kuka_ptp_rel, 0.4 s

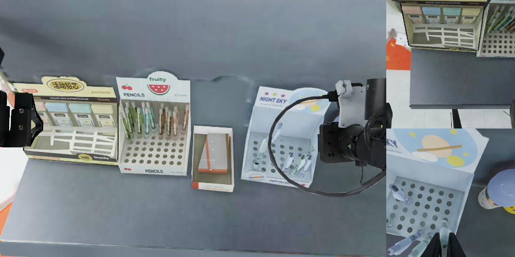R joints -1 75 54 -31 -6 -4, 353 -242 166, 62 9 -78, 10 -99 -4, 9. L joints 12 76 98 -83 7 11, 276 287 324, 49 -2 -87, -1 -100 1, 98. Camera 10 16 706, 56 0 -83, 0 -100 0

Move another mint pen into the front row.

R: PTP_REL {A1 1.21, A2 -4.57, A3 0.84, A4 -2.67, A5 1.68, A6 2.74}
R: GRIP(0.0)
